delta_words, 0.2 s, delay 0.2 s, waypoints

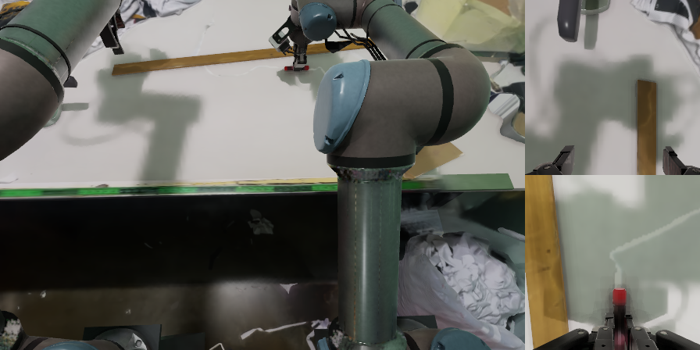R 118 760 726, 0 100 0, 3 0 -100, 13. L -357 611 664, 0 100 0, -14 0 99, 88. Camera 778, 1 91 42, 100 -1 0

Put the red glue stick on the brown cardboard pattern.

R up 41 away 1 tipaway 0 close 13 L near 1
